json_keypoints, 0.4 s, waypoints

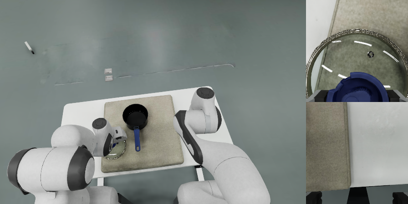R 331 -246 301, -1 0 -100, 1 -100 0, 78. L 325 221 103, 0 1 -100, 29 -96 -1, 60. Camera -83 -38 1177, 54 0 -84, -4 -100 -2
{"right": {"points": [332.2, -246.3, 421.3, 330.6, -197.1, 301.4, 331.5, -295.1, 301.2]}, "left": {"points": [325.2, 220.1, 223.3, 336.6, 182.6, 103.0, 313.6, 259.2, 103.6]}}

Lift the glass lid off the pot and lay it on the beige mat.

{"left": {"points": [326.8, 219.8, 222.2, 337.2, 184.4, 101.9, 315.9, 256.7, 102.4]}}
